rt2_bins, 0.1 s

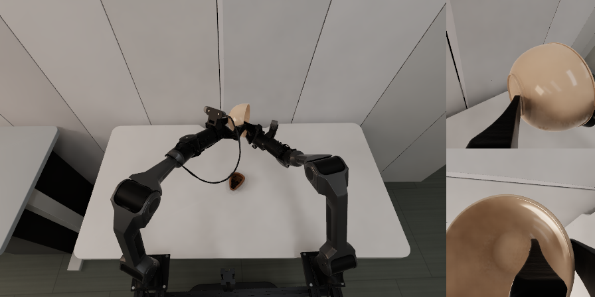R 518 -59 216, 72 69 4, 6 0 -100, 36. L 475 -13 293, 65 -68 -34, -61 -74 28, 82. Camera -95 30 996, 55 0 -84, -2 -100 -2

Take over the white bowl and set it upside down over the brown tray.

0 123 120 128 128 128 128 163 128 128 128 128 128 128 152
